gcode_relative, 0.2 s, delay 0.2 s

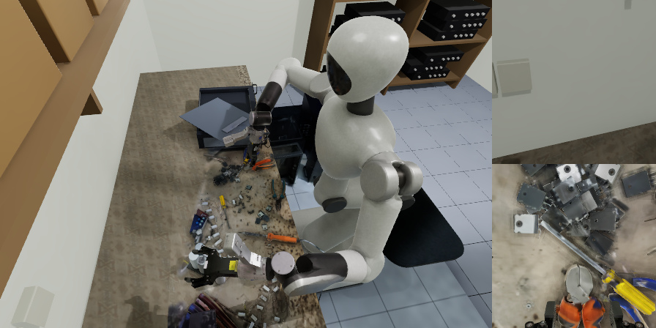R 313 -227 63, 17 1 -99, 8 -100 0, 50. L 570 319 266, 93 -28 -24, -29 -96 0, 69. Camera 468 596 990, -11 -65 -75, -99 16 0

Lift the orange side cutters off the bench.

T1 G91 G1 X-1.6 Y-1.3 Z-2.4 A-0.1 B0.6 C0.0 S49.3
